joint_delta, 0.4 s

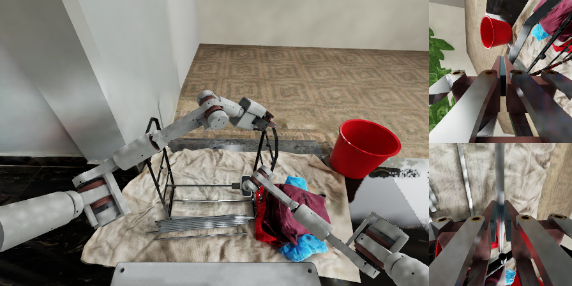R joints 136 -87 -143 -56 13 63 -45, 680 -130 157, 55 -2 -84, 84 1 55, 9. L joints -136 -102 151 -82 -28 58 80, 668 -203 565, 39 -72 -58, -27 51 -82, 0. Torso joints 84. Base. Camera 113 1 1029, 71 0 -71, 0 -100 0

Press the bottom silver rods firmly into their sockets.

R500500500500500500500497 L510495491505505496512500 B500500500
